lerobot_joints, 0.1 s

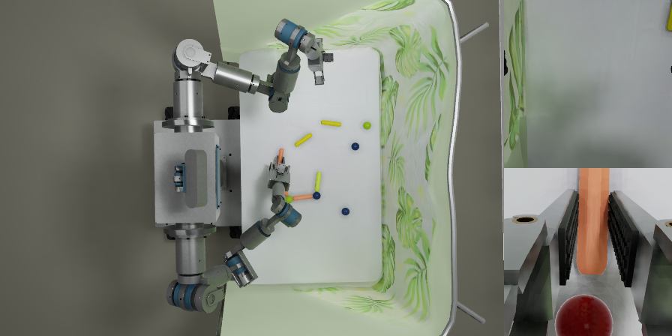R joints 125 -93 -126 -88 37 94 -32, 331 59 25, 10 48 -87, 98 -20 1, 18. L joints 13 106 61 102 61 -141 -124, 458 385 333, 28 2 -96, 2 -100 -2, 92. Camera 163 26 1991, 2 0 -100, 100 -2 2
{"right_j1.pos": 125.4, "right_j2.pos": -93.2, "right_j3.pos": -125.5, "right_j4.pos": -88.3, "right_j5.pos": 36.5, "right_j6.pos": 94.0, "right_j7.pos": -32.4, "right_grip.pos": 19, "left_j1.pos": 12.7, "left_j2.pos": 105.5, "left_j3.pos": 60.6, "left_j4.pos": 102.4, "left_j5.pos": 61.4, "left_j6.pos": -140.5, "left_j7.pos": -123.8, "left_grip.pos": 99}

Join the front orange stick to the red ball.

{"right_j1.pos": 125.1, "right_j2.pos": -92.8, "right_j3.pos": -125.5, "right_j4.pos": -88.8, "right_j5.pos": 36.5, "right_j6.pos": 94.1, "right_j7.pos": -32.3, "right_grip.pos": 11, "left_j1.pos": 12.7, "left_j2.pos": 105.5, "left_j3.pos": 60.6, "left_j4.pos": 102.4, "left_j5.pos": 61.4, "left_j6.pos": -140.5, "left_j7.pos": -123.8, "left_grip.pos": 99}
